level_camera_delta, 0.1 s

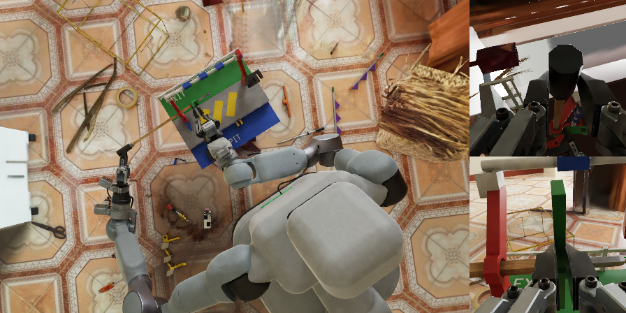R -146 1095 239, -53 15 84, 85 0 53, 8. L -397 1117 78, 12 -20 97, 16 -96 -21, 22. Camera 1533, 0 100 5, 100 0 0

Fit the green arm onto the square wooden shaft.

R495501493499498500495 L504501501500501499478
